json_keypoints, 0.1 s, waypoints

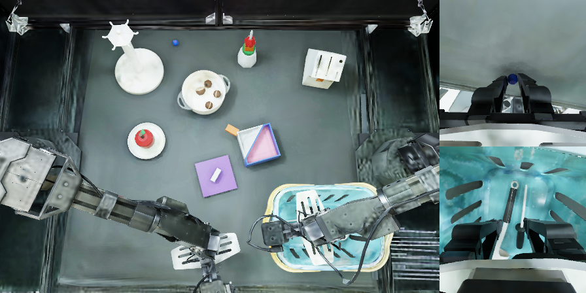R -152 -218 70, -5 -8 -100, 99 16 -6, 26. L -226 24 30, -32 -4 -95, 25 -97 -4, 15. Camera -120 0 850, 21 0 -98, 0 -100 0
{"right": {"points": [-146.8, -208.5, 189.6, -175.3, -221.4, 71.5, -129.6, -214.0, 68.7]}, "left": {"points": [-188.3, 29.5, 143.4, -221.8, 7.4, 29.0, -230.5, 40.9, 30.3]}}

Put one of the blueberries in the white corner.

{"right": {"points": [-146.7, -207.8, 209.1, -179.6, -219.7, 91.3, -127.4, -211.2, 87.8]}, "left": {"points": [-189.0, 26.2, 174.5, -225.7, 6.5, 61.5, -230.7, 25.8, 61.5]}}
